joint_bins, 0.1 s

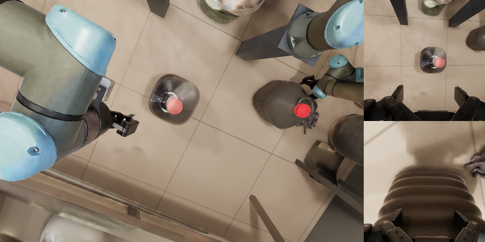R joints -10 11 86 -174 -124 114, -84 -705 159, -51 28 -81, -48 -88 0, 88. L joints 267 -95 101 -96 -84 -3, -461 170 988, 0 -12 -99, 0 -99 12, 87. Camera -314 85 1531, -18 -14 -97, 43 -90 5

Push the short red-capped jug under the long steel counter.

128 128 128 128 128 128 255 128 128 128 128 128 128 253
